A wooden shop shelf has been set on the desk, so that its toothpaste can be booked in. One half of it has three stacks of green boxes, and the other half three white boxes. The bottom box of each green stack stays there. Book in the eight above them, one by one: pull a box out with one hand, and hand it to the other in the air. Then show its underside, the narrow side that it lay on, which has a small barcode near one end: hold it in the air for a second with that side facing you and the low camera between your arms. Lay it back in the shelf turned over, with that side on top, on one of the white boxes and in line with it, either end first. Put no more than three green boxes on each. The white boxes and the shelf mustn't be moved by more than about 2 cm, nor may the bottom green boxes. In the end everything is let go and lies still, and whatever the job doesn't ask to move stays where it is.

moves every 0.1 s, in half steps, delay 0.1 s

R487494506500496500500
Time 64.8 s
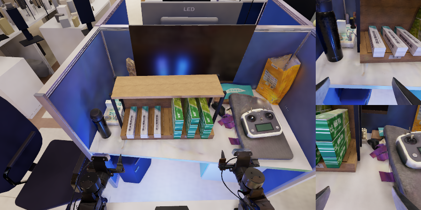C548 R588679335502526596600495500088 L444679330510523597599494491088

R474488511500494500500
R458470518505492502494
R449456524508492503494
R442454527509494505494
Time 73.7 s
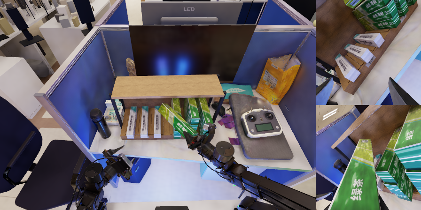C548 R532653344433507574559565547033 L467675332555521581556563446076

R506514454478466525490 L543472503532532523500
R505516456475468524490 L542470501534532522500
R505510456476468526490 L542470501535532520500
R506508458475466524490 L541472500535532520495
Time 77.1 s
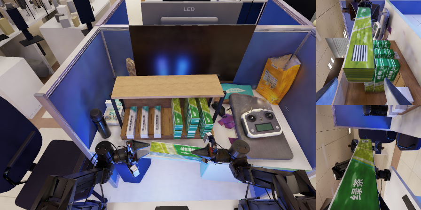C548 R535664323400500506501600506034 L493663331597500524500600502066

L535494506506506499500
L522496506
L519496505
L521496504
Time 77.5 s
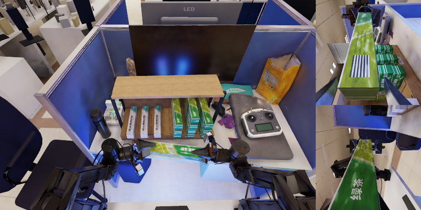C548 R535664323400500506501600506034 L498662331598499520500600504066

L517498504
L514500503500498500491
L514500503500498500491
L515498504500498500495
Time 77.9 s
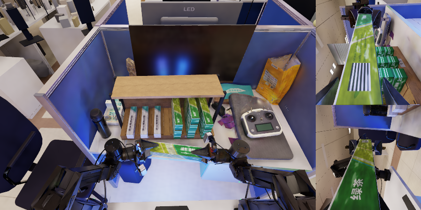C548 R535664323400500506501600506034 L501663331598499520500600504058

L515498504502498499489
L514498503500498500489
L511498504500498500460
L506498504501496502460
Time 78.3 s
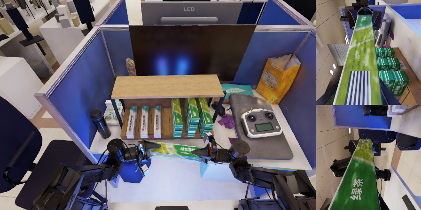C548 R535664323400500506501600506034 L503663331598500520500600504036

L505496502503498501464
L503498503502498499467
R498500501498502501525 L503498503502498499467
R498500501498502501525 L503496503502498499467
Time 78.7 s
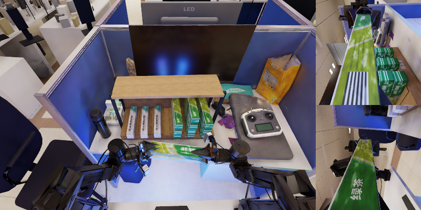C548 R535664323400500506501600506041 L504663331598500521499600504033

R498500501498500501517 L502494504
L501494502
L501494502
L501496502
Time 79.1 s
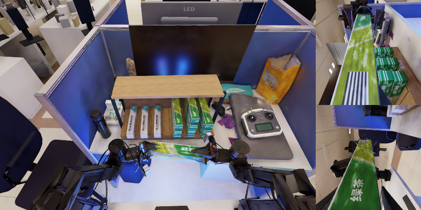C548 R535664323400500506500600505058 L504663331598500522499600504033

hold
hold
hold
hold
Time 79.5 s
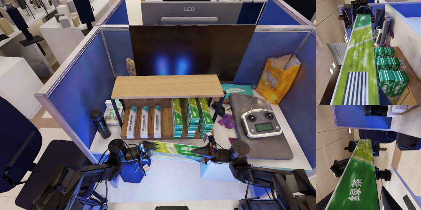C548 R535664323400500506500600505058 L504663331598500522499600504033

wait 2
R516498502500508500500
R530498504500516500500
R545500509500524500500
R554502509498528501500
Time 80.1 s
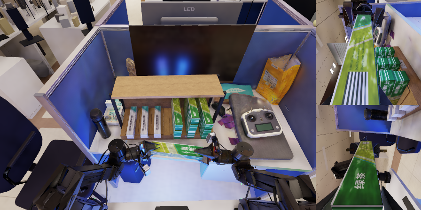C548 R540663324401500515501600507058 L504663331598500522499600505033

R557502510497530503500
R554502509497528503500
R546498511503526501500 L495496504493494499490
R542496512506524499500 L491494508486488497490
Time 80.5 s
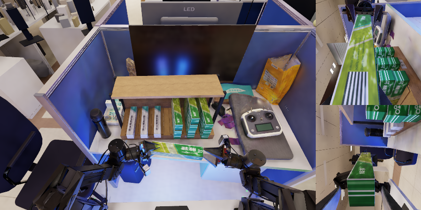C548 R550663326406498534501600507058 L504662331597499523500600504033

R536498517507524497500 L484494513477480497490
R531498521511524495500 L479498518470474496490
R526502526512524493500 L475496522466470493490
R523504527514524492500 L472496525466470491490
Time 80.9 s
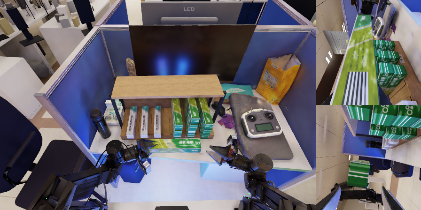C548 R556662329411498546505599513058 L500660335593501538504599490033

R517504530517524488500 L468496527467470488490
R515504530520526485500 L464496529467468488490
R509504531521526482500 L461496530468468486490
R505502533522524480500 L457498532469468485490
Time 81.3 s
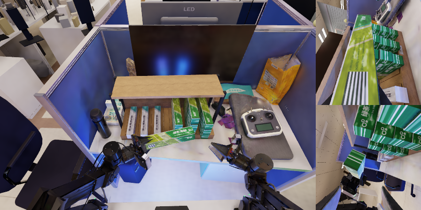C548 R558662334419498559515596524058 L494658340584503555515595473033

R504502533523524477500 L458502534469468483490
R502502534524524474500 L458504534471470482490
R499502533523524473500 L456506534471470482490
R497500534524526470500 L457506536472470481490
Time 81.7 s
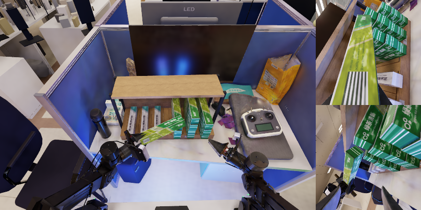C548 R557662340428500569533588534058 L486659346571507570531586460033

R495500533523526468500 L457508536474470481490
R495498533522526466500 L459512535474470481490
R495498533520528465500 L459516535474470481490
R494498531520528465500 L459520535473470479490
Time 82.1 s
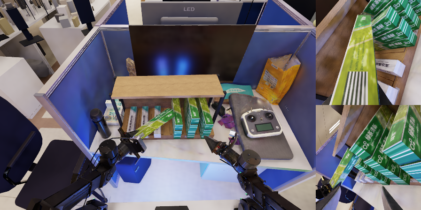C548 R555662345439503579554574539058 L479662352558513581548574453033

R494498531519528463500 L460522535475470478490
R493496529516528462500 L462522534477470477490
R494494527516530462500 L464522533478470475490
R493496525515530463500 L465520530478470475490
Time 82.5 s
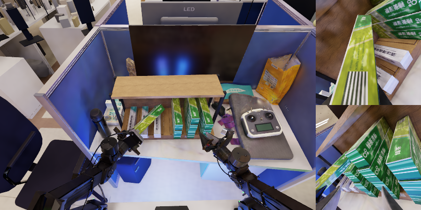C548 R552661350453506588575555536058 L472668358543521588566558453033

R493496525512530462500 L467520530480468474490
R494490522513528464500 L468520527482468473490
R495492519509528466500 L471520523484468472490
R495492518507528466500 L475516522485470470490
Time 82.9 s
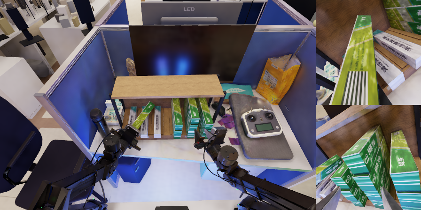C548 R549661354469509595590534526058 L466674363528528592583541462033

R495490518505526467500 L480514520486470469490
R496494515504524468500 L481512517487470471490
R500498509502516480500 L488506512494480481490
R501500506501516482500 L487504510496478480490
